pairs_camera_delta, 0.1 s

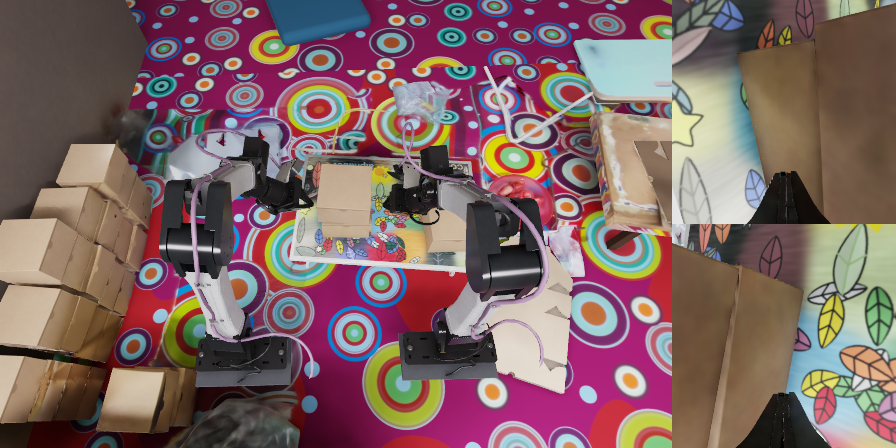R 131 -49 970, -53 9 84, 85 9 52, 0. L -70 -52 974, 70 23 67, 71 -19 -68, 0. Camera 919, -2 -46 -89

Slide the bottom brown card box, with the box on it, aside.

R: position x=-9 y=-1 z=+9 rotation rx=+0.1 ry=-0.2 rz=+0.0 | L: position x=+6 y=-1 z=+10 rotation rx=+0.2 ry=-0.2 rz=+0.1
